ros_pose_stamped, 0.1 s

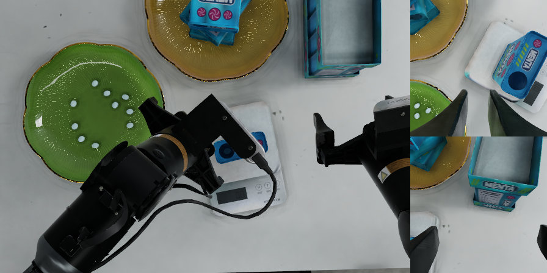R 317 -232 155, 61 13 -78, 20 -98 -1, 99. L 295 -4 165, 20 -26 -95, -79 -61 0, 19. Camera 288 -29 805, 0 2 -100, -4 -100 -2
right_pose: {position: {x: 0.3169, y: -0.2317, z: 0.1547}, orientation: {x: -0.938, y: -0.094, z: -0.331, w: 0.037}}
right_gripper: {position: 0.0992}
left_pose: {position: {x: 0.2954, y: -0.0038, z: 0.1652}, orientation: {x: 0.885, y: -0.436, z: 0.148, w: 0.072}}
left_gripper: {position: 0.0191}

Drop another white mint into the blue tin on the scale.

right_pose: {position: {x: 0.3170, y: -0.2318, z: 0.1550}, orientation: {x: -0.938, y: -0.094, z: -0.331, w: 0.037}}
right_gripper: {position: 0.0998}
left_pose: {position: {x: 0.3098, y: 0.0327, z: 0.1543}, orientation: {x: 0.884, y: -0.444, z: 0.131, w: 0.068}}
left_gripper: {position: 0.0195}
